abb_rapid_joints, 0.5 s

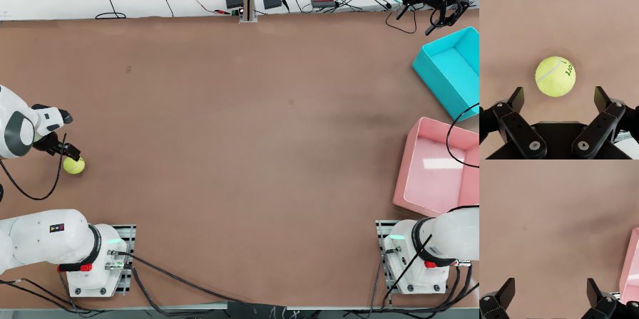R joints 5 6 -5 -95 19 89 21, 539 -432 395, -18 31 -93, -41 -88 -22, 88. L joints 12 -15 11 -166 11 147 27, 294 643 100, -10 2 -100, -27 -96 0, 88. Camera -49 28 1024, 33 2 -95, -1 -100 -2
T_ROB_R: MoveAbsJ [4.8,5.6,-4.6,-94.6,19.0,89.4,21.5], vmax, fine, tool0;
T_ROB_R: g_MoveTo 87.8;
T_ROB_L: MoveAbsJ [11.7,-14.7,11.0,-166.4,11.3,146.6,27.2], vmax, fine, tool0;
T_ROB_L: g_MoveTo 88.3;

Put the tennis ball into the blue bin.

T_ROB_R: MoveAbsJ [4.8,5.6,-4.6,-94.6,19.1,89.4,21.5], vmax, fine, tool0;
T_ROB_L: MoveAbsJ [12.4,-12.5,11.4,-165.0,12.9,147.3,28.2], vmax, fine, tool0;
T_ROB_L: g_MoveTo 88.4;
